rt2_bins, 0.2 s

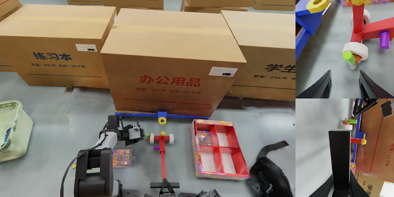R 60 -24 101, 95 10 -29, 28 8 96, 16. L 295 106 81, 34 -74 -58, -94 -24 -25, 43. Camera -57 55 863, 62 2 -79, 5 -100 1

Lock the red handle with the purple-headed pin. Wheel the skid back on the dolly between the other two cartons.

0 128 124 142 122 145 131 255 142 141 131 112 135 137 139
